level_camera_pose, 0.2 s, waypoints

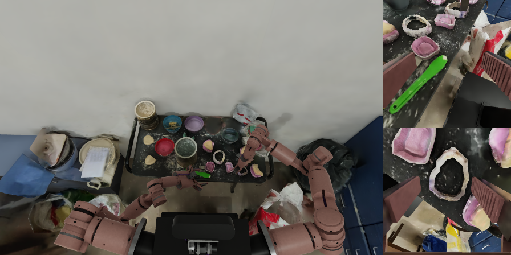R 257 1278 457, 0 100 0, 78 0 62, 66. L 40 1230 396, 69 66 31, 42 -1 -91, 80. Camera 1317, -2 87 49, 100 2 0
R564820364500600500578500562066 L510807349569566531542499409080

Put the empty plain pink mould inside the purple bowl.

R568810365499600502578500563067 L524810356574562526534499406081
